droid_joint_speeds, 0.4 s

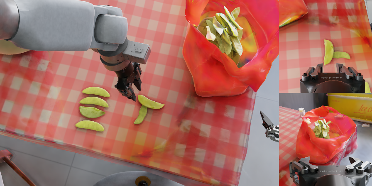R joints -121 73 71 136 21 -33 -38, 300 -338 177, 79 22 -58, 26 -96 -1, 102. L joints 145 74 -66 -90 -64 12 38, 368 20 45, -24 -24 -94, -92 36 15, 36. Camera 96 14 1021, 27 0 -96, 0 -100 0

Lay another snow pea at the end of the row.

[0.00, 0.00, 0.00, 0.00, 0.00, 0.00, 0.00, 0.00, 0.06, -0.03, -0.09, 0.02, 0.08, 0.05, 0.05, 0.65]
